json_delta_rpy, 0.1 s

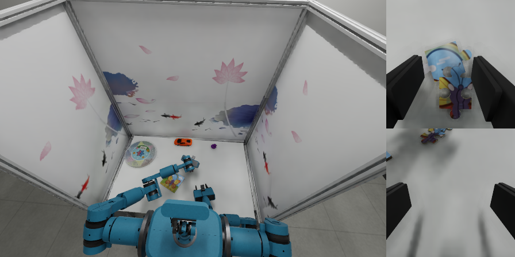R 374 -73 59, 76 19 -63, 25 -97 1, 72. L 578 10 45, 36 -13 -92, -38 -93 -2, 44. Camera -83 -29 1294, 65 4 -76, 8 -100 1

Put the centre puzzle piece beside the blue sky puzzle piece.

{"left": {"position": {"x": 0.1, "y": 0.7, "z": -2.1}, "rotation": {"roll": 0.2, "pitch": -0.3, "yaw": -0.6}, "grip": 0.61}}
